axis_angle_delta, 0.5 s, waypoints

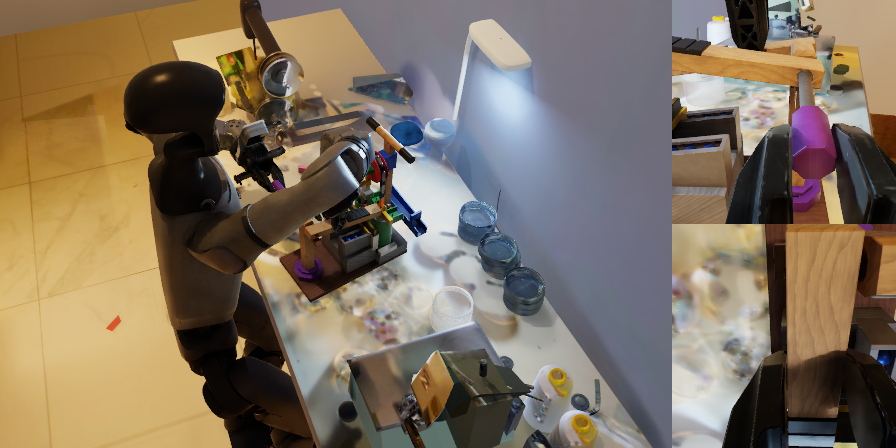R 214 -32 151, -7 -4 -100, -22 97 -3, 22. L 146 92 150, 20 -98 0, -98 -20 3, 16. Camera -43 -771 1028, 22 63 -75, 94 -33 0

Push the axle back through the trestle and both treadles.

right position: 0.0 -0.1 0.0; rotation: -0.88 -0.45 0.14 0.2; gripper: 1.9
left position: 0.0 0.0 0.9; rotation: 0.98 -0.02 0.19 2.3; gripper: 1.2
